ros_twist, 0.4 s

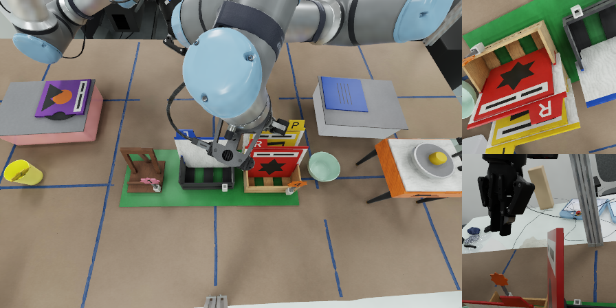R 379 -36 379, 79 36 -49, 24 -92 -29, 6. L 580 112 373, -37 30 -88, -48 -87 -10, 27. Camera 853 14 801, -42 6 -91, 5 100 4

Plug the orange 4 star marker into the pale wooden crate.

right_twist: {linear: {x: 0.000, y: 0.000, z: 0.000}, angular: {x: 0.00, y: 0.00, z: 0.00}}
right_gripper: {position: 0.000}
left_twist: {linear: {x: -0.108, y: -0.187, z: 0.061}, angular: {x: 0.33, y: 0.05, z: 1.23}}
left_gripper: {position: 0.027}
